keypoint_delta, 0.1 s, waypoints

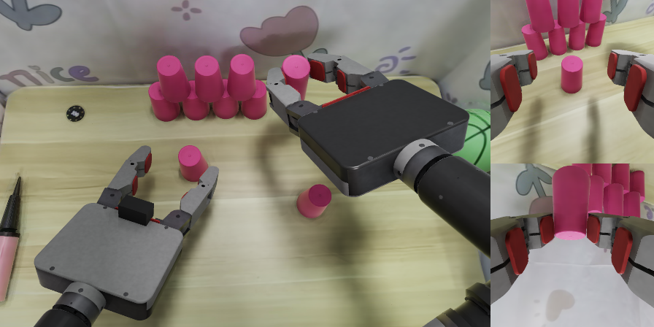R 91 473 302, -32 59 74, -92 -1 -39, 43. L -100 579 178, 25 59 77, 95 1 -32, 106. Camera 707, 3 95 30, 100 -3 0

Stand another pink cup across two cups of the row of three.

R412474551475498495489498487 L500499500504500499496500501
